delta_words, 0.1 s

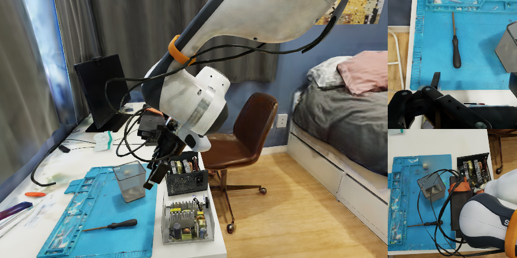R -140 371 514, -57 82 -4, -9 -2 100, 81. Camera 535, -1 40 92, 100 2 0

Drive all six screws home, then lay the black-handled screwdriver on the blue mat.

R right 12 up 11 near 10 tipnear 1 ccw 1 open 3
